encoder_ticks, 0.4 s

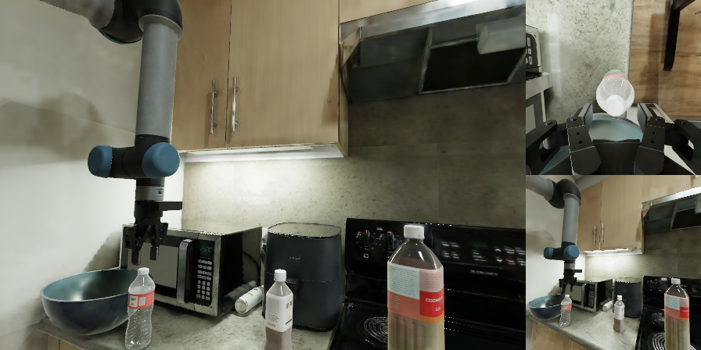R joints -187 -13 103 -180 -90 83, 527 70 235, 0 0 -100, -100 0 0, 51. Camera -27 -488 412, 93 37 8, 36 -93 3
-80,1902,3217,-3,1028,2994,51

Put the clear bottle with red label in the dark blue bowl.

-79,1944,3185,-12,1028,2995,51
